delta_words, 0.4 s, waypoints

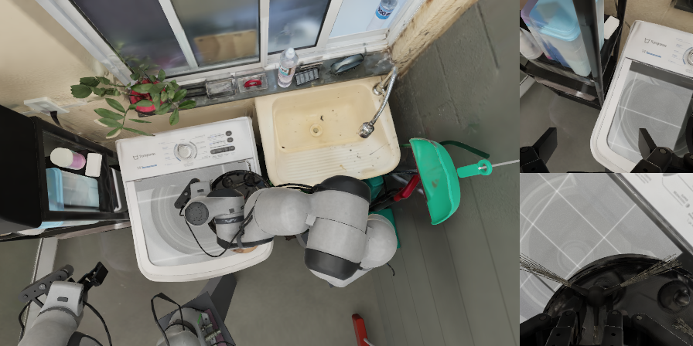R -195 1223 50, -5 99 13, 58 -8 81, 25. L -502 928 -162, -21 90 38, 87 0 49, 88. Camera 1311, 0 99 14, 100 0 0

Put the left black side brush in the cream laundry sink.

R right 12 up 12 ccw 1 tipright 2 close 25
